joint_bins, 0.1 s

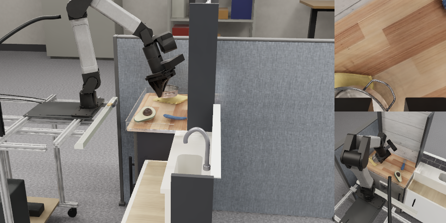R joints 17 82 47 -35 8 44, 259 87 45, 37 -3 -93, -44 -88 -15, 5. Camera 474 -1363 513, -12 93 -35, 99 13 0

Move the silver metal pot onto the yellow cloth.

132 132 134 126 131 134 0
